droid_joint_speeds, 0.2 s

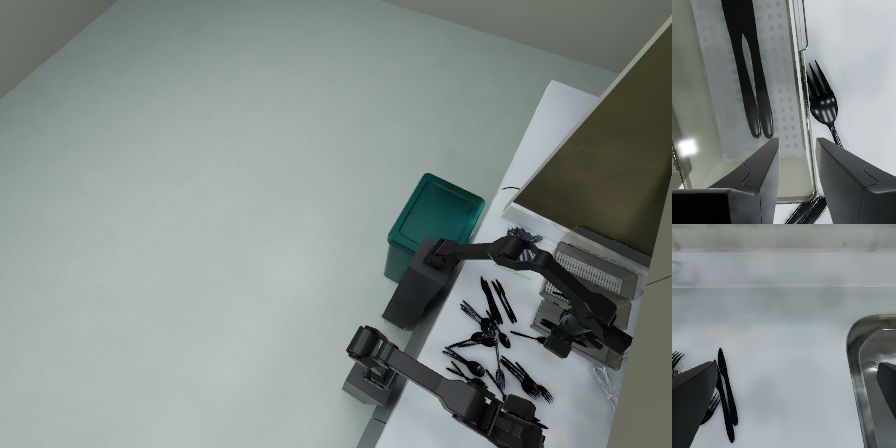R joints -1 70 75 -44 0 0, 353 -229 282, 78 -1 -63, -1 -100 0, 85. L joints -10 119 107 -72 -7 -2, 421 167 103, 12 10 -99, -13 -98 -11, 19. Camera -63 -363 1263, -23 37 -90, 85 52 0

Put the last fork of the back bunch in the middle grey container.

[0.00, 0.00, 0.00, 0.00, 0.00, 0.00, 0.01, -0.55, -0.01, -0.07, -0.04, 0.18, -0.23, 0.77]
